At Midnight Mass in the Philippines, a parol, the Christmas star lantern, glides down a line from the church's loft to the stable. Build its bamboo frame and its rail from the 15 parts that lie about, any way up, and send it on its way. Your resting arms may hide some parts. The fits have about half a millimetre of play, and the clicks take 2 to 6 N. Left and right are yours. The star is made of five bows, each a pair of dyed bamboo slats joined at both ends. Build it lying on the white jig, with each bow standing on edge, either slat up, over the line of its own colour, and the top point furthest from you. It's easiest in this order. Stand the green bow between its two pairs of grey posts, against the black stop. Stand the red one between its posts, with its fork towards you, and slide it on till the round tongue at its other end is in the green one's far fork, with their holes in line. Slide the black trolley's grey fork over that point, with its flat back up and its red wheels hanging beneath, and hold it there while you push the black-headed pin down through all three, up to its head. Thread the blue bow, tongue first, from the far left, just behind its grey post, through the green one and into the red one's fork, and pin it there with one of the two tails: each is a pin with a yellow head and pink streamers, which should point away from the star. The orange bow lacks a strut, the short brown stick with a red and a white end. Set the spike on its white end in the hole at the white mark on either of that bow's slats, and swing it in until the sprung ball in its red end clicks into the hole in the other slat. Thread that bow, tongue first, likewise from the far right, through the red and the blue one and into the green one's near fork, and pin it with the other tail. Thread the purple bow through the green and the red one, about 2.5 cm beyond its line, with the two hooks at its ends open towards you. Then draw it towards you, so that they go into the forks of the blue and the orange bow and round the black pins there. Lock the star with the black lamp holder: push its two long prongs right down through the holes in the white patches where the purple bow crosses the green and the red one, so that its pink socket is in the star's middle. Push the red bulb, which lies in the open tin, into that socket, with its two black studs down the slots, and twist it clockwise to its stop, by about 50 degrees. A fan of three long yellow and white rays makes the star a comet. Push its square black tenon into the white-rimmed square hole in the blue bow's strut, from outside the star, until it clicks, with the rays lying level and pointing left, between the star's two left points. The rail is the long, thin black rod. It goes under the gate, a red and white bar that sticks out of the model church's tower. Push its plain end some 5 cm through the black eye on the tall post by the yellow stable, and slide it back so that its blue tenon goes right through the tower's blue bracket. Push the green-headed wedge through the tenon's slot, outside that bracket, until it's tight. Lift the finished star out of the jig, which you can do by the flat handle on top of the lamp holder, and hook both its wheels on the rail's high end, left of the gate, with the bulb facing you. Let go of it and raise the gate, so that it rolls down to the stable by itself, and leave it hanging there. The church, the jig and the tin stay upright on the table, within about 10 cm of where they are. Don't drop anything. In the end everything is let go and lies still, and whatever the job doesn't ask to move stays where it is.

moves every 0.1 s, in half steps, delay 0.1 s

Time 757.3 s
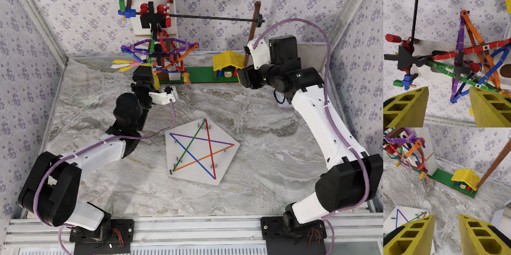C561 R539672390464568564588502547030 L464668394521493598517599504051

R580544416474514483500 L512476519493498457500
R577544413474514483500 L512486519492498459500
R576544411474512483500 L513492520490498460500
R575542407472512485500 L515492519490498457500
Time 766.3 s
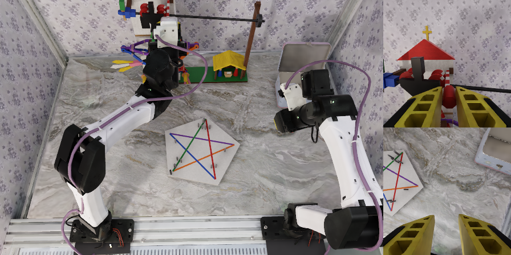C561 R565687356488591539595500530030 L478637413498476597600501502015

hold
L500502500500500500506
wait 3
L500488500
L500474500
L500462503
L498450504
L500440506
L500432508
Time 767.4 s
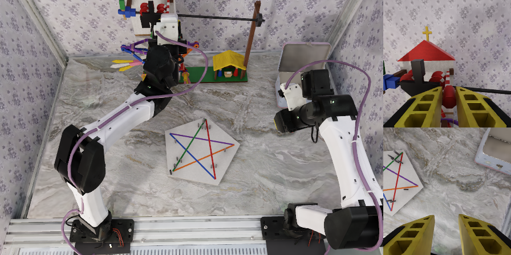C561 R565687356488591539595500530030 L478635414497480598600502503015

L500428511507502496500
L500424511510502496500
L498418510512504495500
L500412508514504495500
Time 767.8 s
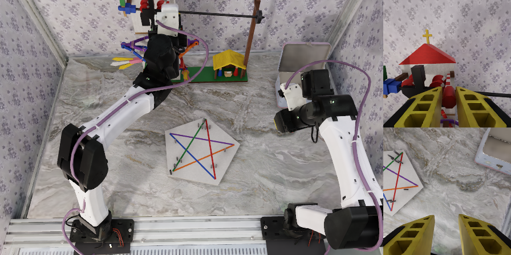C561 R565687356488591539595500530030 L478632417496484599600504504015

L498408510516506494500
L500404511519506491500
L498404513519506491500
L499406514519506491500
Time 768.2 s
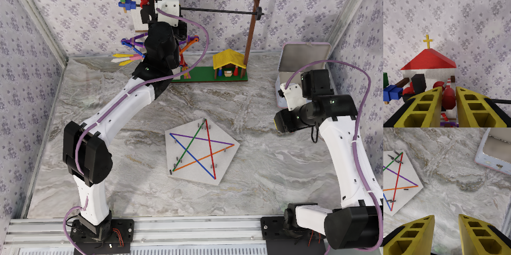C561 R565687356488591539595500530030 L478627422495484599600505505016

L498412515519508491500
L499420517517508492500
L500440511514508495500
L500466508509506498500
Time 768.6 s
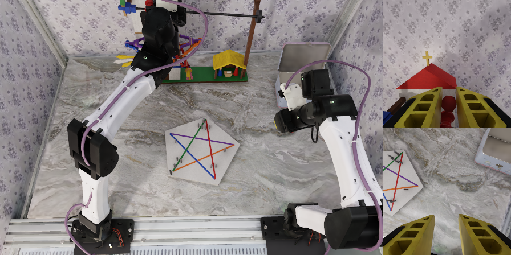C561 R565687356488591539595500530030 L478616424496478597600500504015

L500492508
L501492504
L500492503
L500492503
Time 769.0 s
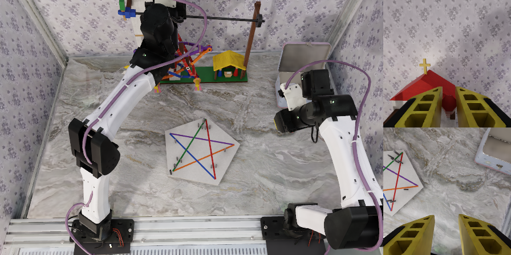C561 R565687356488591539595500530030 L478616425496477597600501504015

L500492503
L500494503
L501494501
L500494500
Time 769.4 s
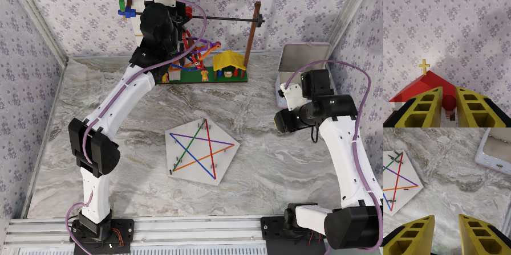C561 R565687356488591539595500530030 L478616425498477597600501503015

L500496500
L501496499
hold
L500496497
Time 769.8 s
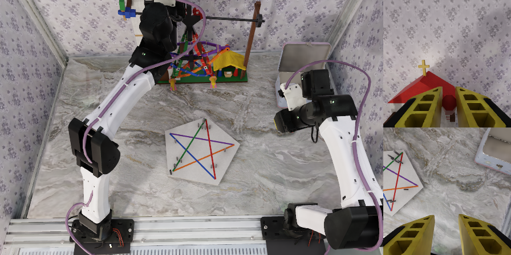C561 R565687356488591539595500530030 L478615425498477597600501502015

hold
hold
hold
L500496497
